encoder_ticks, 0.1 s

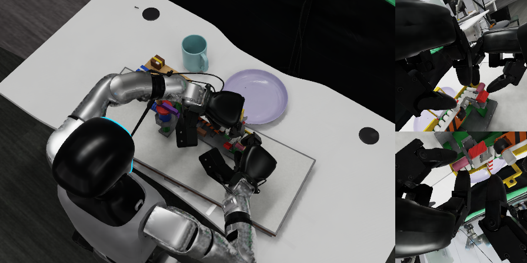R joints -20 -44 45 3 -2 15 -41, 350 -106 126, 45 59 -66, 84 -3 55, 18, tips -9 71 130, -7 99 128, -48 45 62. L joints -93 19 -111 40 -3 -23 15, 347 -56 176, 22 2 -97, -5 100 2, 26, tips 5 -72 131, 7 -101 130, -40 -46 63. Camera -286 -384 1383, 42 27 -86, 55 -84 0
1820,1546,2558,2076,2022,2224,1585,18,-9,71,130,-7,99,128,-48,45,62,985,2259,786,2504,2010,1791,2218,26,5,-72,131,7,-101,130,-40,-46,63

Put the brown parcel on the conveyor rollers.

1854,1484,2531,1990,2047,2245,1596,24,-9,72,130,-7,98,128,-48,45,62,938,2359,802,2307,1937,1982,2167,32,6,-72,131,7,-101,130,-40,-46,63
